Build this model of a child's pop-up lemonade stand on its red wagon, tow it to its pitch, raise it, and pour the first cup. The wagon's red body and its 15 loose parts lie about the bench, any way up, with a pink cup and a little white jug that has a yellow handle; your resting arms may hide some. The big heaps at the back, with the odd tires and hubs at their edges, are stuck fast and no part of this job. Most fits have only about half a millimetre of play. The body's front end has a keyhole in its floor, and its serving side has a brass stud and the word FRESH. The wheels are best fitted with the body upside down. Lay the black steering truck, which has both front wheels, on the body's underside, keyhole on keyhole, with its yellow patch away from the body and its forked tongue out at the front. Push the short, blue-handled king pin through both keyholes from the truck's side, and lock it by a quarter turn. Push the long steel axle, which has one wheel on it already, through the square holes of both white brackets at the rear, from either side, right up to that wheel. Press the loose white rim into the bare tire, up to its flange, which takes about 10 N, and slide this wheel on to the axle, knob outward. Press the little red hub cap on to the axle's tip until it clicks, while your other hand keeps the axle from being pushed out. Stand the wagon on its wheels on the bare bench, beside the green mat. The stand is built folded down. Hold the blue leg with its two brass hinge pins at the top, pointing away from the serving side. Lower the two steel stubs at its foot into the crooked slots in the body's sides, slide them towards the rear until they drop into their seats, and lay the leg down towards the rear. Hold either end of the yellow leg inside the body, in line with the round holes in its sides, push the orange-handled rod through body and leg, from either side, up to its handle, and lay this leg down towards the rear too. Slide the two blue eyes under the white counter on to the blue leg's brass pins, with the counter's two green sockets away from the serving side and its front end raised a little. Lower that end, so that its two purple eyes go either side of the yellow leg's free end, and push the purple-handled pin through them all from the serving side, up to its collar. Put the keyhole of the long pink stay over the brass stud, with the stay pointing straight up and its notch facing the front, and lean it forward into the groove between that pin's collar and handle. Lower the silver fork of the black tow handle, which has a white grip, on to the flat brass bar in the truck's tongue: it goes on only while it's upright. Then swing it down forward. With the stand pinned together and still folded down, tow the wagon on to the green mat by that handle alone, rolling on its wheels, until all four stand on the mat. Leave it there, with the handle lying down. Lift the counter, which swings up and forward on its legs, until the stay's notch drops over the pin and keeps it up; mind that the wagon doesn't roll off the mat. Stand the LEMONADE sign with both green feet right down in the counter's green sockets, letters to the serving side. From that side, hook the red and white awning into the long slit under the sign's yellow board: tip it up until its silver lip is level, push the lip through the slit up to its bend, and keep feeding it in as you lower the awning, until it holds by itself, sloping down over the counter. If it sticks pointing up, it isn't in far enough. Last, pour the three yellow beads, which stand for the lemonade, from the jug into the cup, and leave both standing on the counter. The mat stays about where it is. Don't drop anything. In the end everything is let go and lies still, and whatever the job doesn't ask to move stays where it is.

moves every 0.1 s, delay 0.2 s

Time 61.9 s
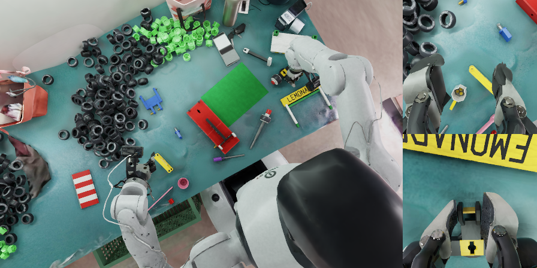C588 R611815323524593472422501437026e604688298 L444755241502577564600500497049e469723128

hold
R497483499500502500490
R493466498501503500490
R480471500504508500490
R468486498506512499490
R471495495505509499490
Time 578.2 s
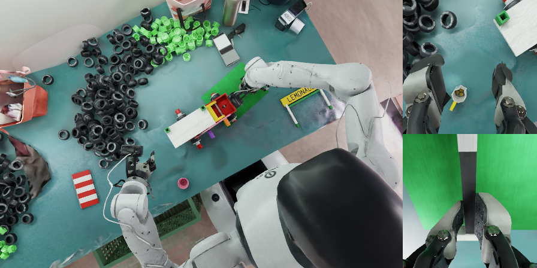C588 R553811316495600493434501575012e619705296 L444755242502577564600500497049e470726130

R522500527501497500490
R522500527501497499490e500490503
R521500527e497488503
R523499528502498498490
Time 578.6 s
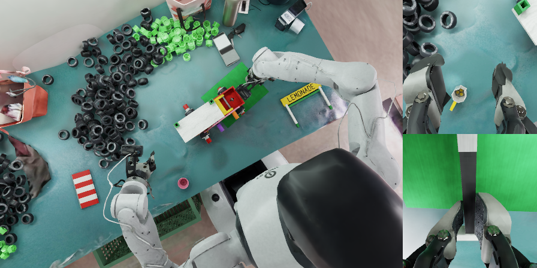C588 R561811326494600493430501571012e621704296 L444755242502577564600500497049e470726130

R523499527
R522500525501499499490
R524500525e497492502
R525500523501501499490e496490502
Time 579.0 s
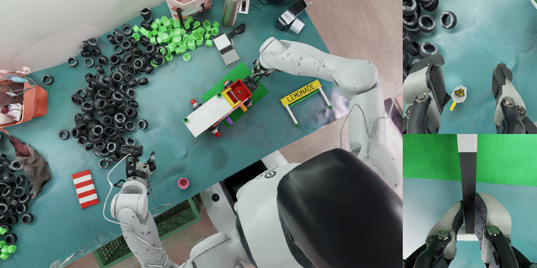C588 R568811335495600494427501569012e620701297 L444755242502577564600500497049e470726130

R518499516
R515501513500502500490
R514503510497502503490
R516504511498502502490
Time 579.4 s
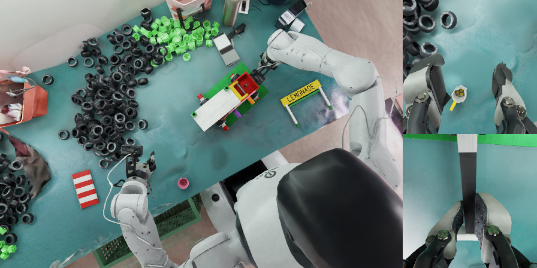C588 R575811342494600493429500570012e620699297 L444755242502577564600500497049e470726130

R513503509499502501490e493497501
R509503506498501502490e491498501
R509502506498500502490
R509503506498501502490
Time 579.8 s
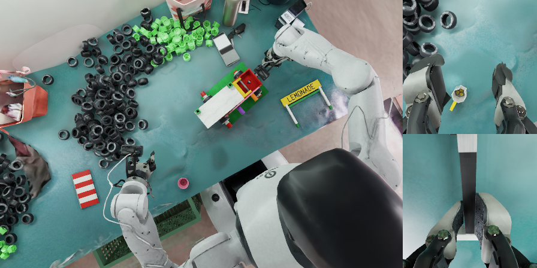C588 R579812344489599489430500572012e618700297 L444755242502577564600500497049e470726130

R507504504497501502490
R506505504497501503490
R507505504498501503490
R507504503498501501490e491506498
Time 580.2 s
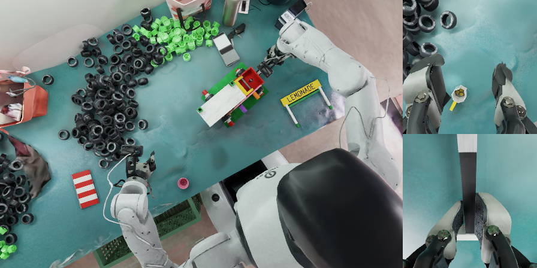C588 R581813346484598485431500573012e616703297 L444755242502577564600500497049e470726130

R504502502e492502499
R503501502
R502501500
R502501500
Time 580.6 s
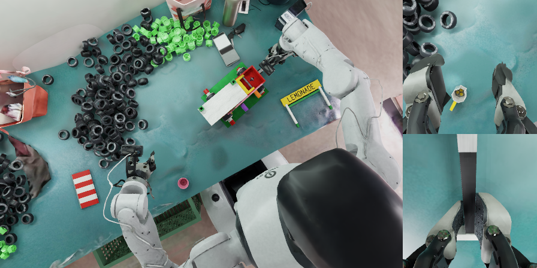C588 R582813347483597483432501573012e613705296 L444755242502577564600500497049e470726130

R502501500
R502501500
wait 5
L511503509500503500492
L522505519499506500492
L528505524499507500495
L528505524499508501500e482495515
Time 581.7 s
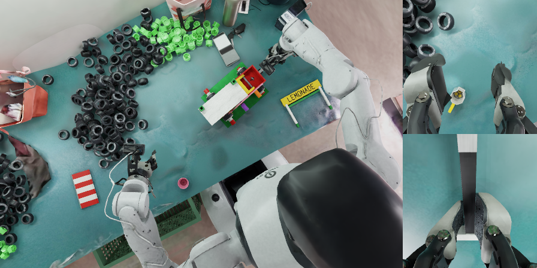C588 R583814347483597483432501573012e613705296 L448757246504578563600499494043e468726132

L529505524499508501500e481494517
L527505524499508501500
L528505524499509500500
L527505524499509500500
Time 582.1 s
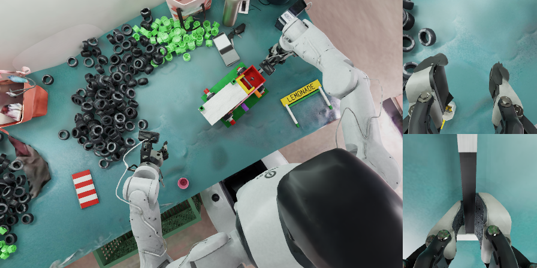C588 R583814347483597483432501573012e613705296 L460760255510579561599500483043e462726140

L527505525500508501500
L528505525500508501500
L529505525500509500500e493504529
L528505525500509500500e493502529
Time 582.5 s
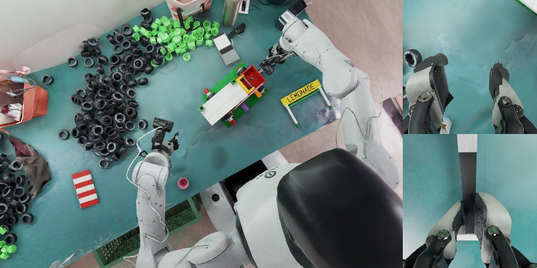C588 R583814347483597483432501573012e613705296 L471762265517580558596500472043e460729150

L526505524500509500500
L527505525500509500500
L527505525500508500500
L528505524500508500500
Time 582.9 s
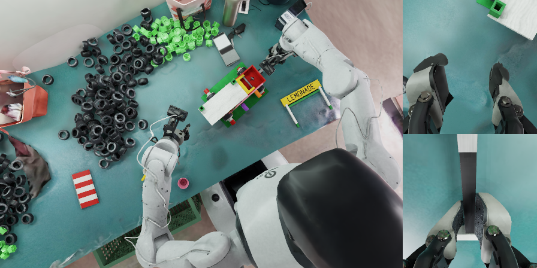C588 R583814347483597483432501573012e613705296 L482765274524580555592500460043e459732162

L528505524500509500500e500501531
L528505524500509500500e500498531
L526505524500509500500
L528505525501509499500
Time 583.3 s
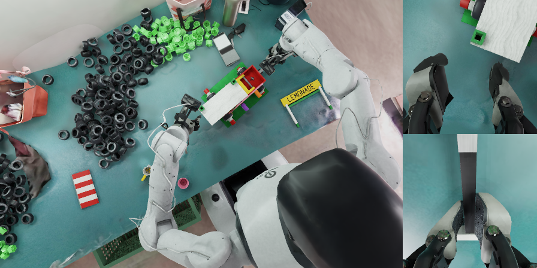C588 R583814347483597483432501573012e613705296 L494768284531580551586500449043e461734174

L527505525501508500500
L527505524501508500500
L528505524501508499500
L527505524501508499500
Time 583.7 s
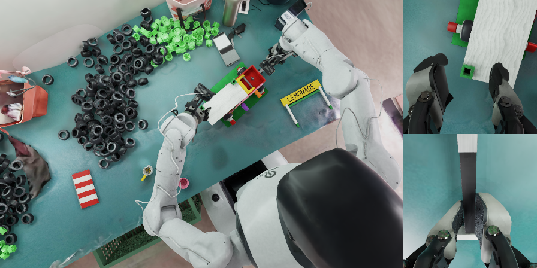C588 R583814347483597483432501573012e613705296 L505770293537579548579500439043e465735187

L527505524501508500500e511495530
L527505525501508500500e512494530
L525505522501507500500
L516503514500504500500
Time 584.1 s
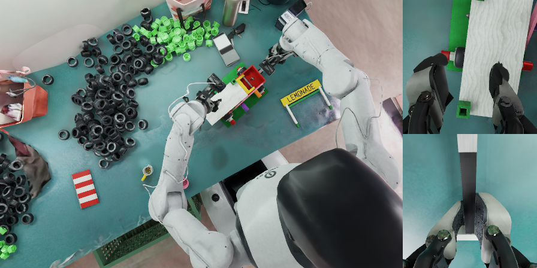C588 R583814347483597483432501573012e613705296 L516773303544578544571500430043e470734197

L513502512500503500500
L513502513501503499500
L514502511501504499500
L509502509
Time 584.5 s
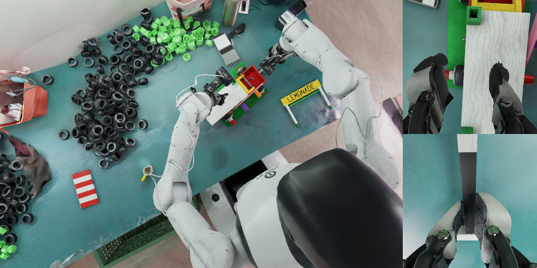C588 R583814347483597483432501573012e613705296 L522774308546578542568500427043e474733204

L508501508500502500500
L507500506
L506500505501502500500
L506500505
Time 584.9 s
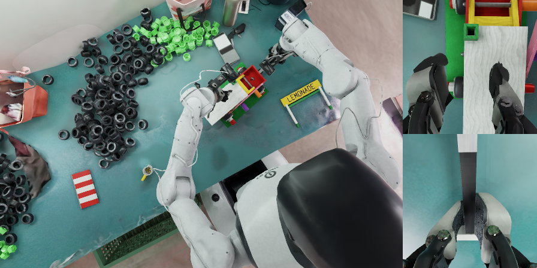C588 R583814347483597483432501573012e613705296 L526775311548577541565499424043e477732208

L506501505
L506500506500501500500
L504500504
L501499502
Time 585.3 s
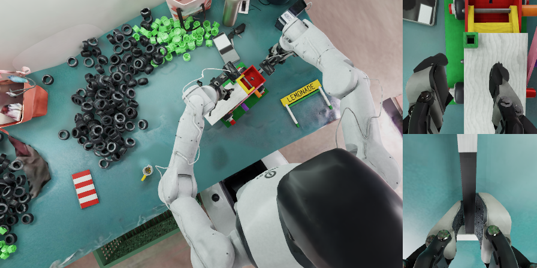C588 R583814347483597483432501573012e613705296 L529776313549577540564499423043e478731210

hold
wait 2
L506507504501501501500
L510515507
L512516506
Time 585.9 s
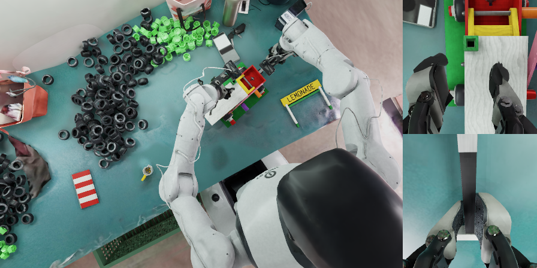C588 R583814347483597483432501573012e613705296 L529777315549577541564501423043e479731211

L508511504500501500500
L506508504
L505508504
L505507504
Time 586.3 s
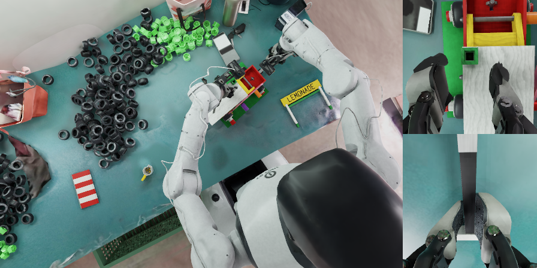C588 R583814347483597483432501573012e613705296 L533782317549577541563501422043e483731213

L505506503
L503504503
L503504502
L504504503
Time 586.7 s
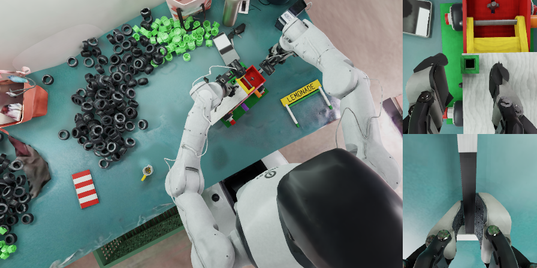C588 R583814347483597483432501573012e613705296 L534785318549577541563501422043e484731215

L504505503
L502502502500500500460
L500500500500500501460
L501499500500500500471
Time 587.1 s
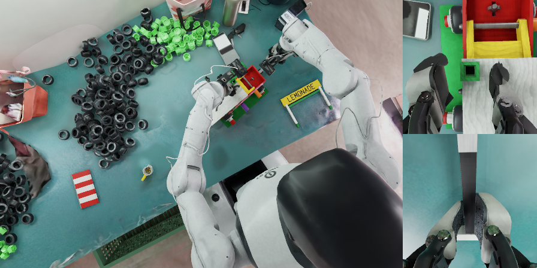C588 R583814347483597483432501573012e613705296 L536786319549577541563501422030e486730216

L501499500501500500480
L500500500501500500480
L501499500500500500480
L500500500
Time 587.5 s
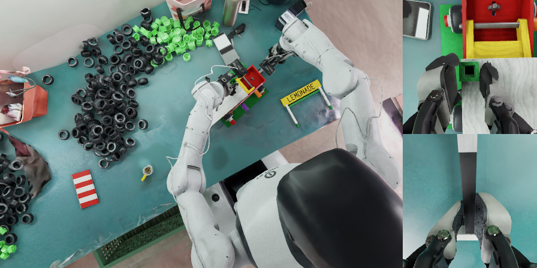C588 R583814347483597483432501573012e613705296 L536786319549577541563501422021e486730216

L500500501
hold
hold
hold
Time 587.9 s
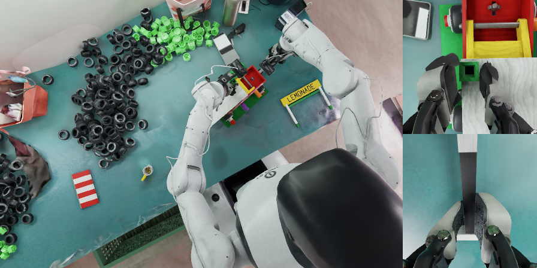C588 R583814347483597483432501573012e613705296 L536786319549577541563501422021e486730216

L503489502
L506479505
L511473510
L514473512
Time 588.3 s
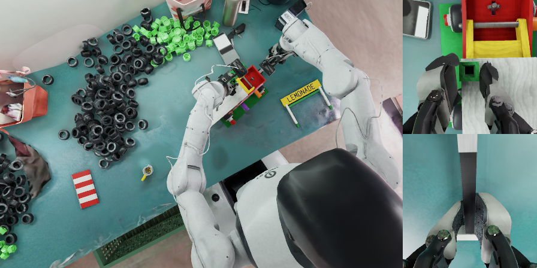C588 R583814347483597483432501573012e613705296 L536783319548578540563501422021e486729217

L516475513
L517477514
L517482514
L515487513
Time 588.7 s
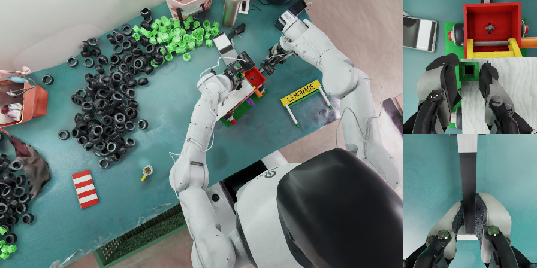C588 R583814347484597484432501573012e613705296 L542774324549578540563501422021e489726222

L512491510
L507495506
L506496505
L506497506
